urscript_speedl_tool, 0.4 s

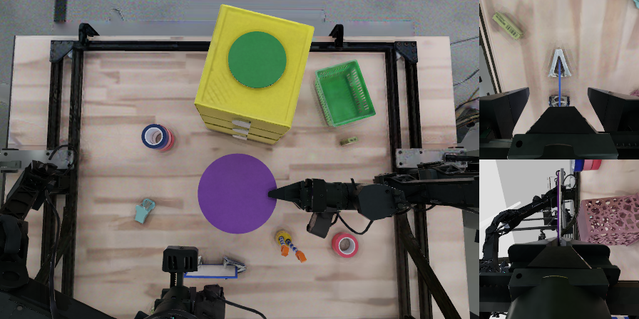R 80 554 -28, -100 8 2, 7 100 -5, 4. L -105 572 -220, -1 100 0, 2 0 100, 78. Camera 699, 2 100 8, 100 -2 0

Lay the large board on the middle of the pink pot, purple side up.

speedl(in_tool([-0.004, 0.021, -0.007, -0.04, 0.02, -0.08]), a=5) # right
rq_move(255) # right
speedl(in_tool([0.000, 0.000, 0.000, 0.00, 0.00, 0.00]), a=5) # left
rq_move(0) # left
